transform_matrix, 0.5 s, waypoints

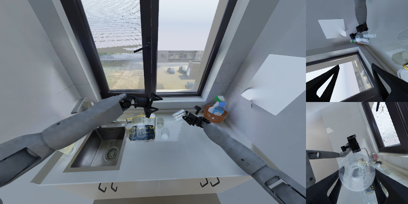R 602 -152 240, 3 92 40, 93 12 -34, 66. L 602 19 337, 24 -93 -28, 1 29 -96, 84. Base. Camera 152 60 674, 82 0 -58, 0 -100 0
right matrix: 0.359 0.933 0.029 0.602 -0.385 0.120 0.915 -0.152 0.850 -0.340 0.402 0.240; gripper: 0.066
left matrix: -0.971 0.006 0.237 0.602 -0.225 0.292 -0.930 0.019 -0.075 -0.956 -0.282 0.337; gripper: 0.084
base: 0.000 0.000 0.000

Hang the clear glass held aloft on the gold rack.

right matrix: 0.458 0.878 0.141 0.606 -0.624 0.205 0.754 -0.125 0.633 -0.433 0.641 0.271; gripper: 0.056
left matrix: -0.973 0.003 0.233 0.596 -0.228 0.186 -0.956 0.004 -0.046 -0.983 -0.180 0.334; gripper: 0.085
base: 0.000 0.000 0.001
